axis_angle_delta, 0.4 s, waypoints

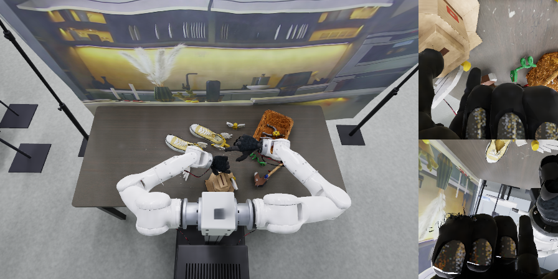R 349 -100 256, -27 58 -77, -47 -78 -42, 59, tips -21 -119 208, -12 -190 202, 2 -128 109, 15 -127 98, 24 -125 89. L 297 -47 125, -22 -1 -98, 32 -95 -6, 36, tips -19 136 194, -10 177 189, -18 123 105, -6 123 92, 0 126 80. Camera -151 42 1347, 47 -2 -88, 0 -100 2

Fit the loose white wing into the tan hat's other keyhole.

right position: -1.8 1.2 0.7; rotation: -0.47 -0.66 0.59 13.6; gripper: 6.1; thumb: 0.1 -0.1 0.0; index: 0.1 0.1 0.0; little: 0.0 0.0 0.0
left position: 6.0 1.9 0.3; rotation: 0.65 -0.54 0.54 13.2; gripper: 3.6; ring: 0.0 0.0 0.0; little: 0.0 0.0 0.0
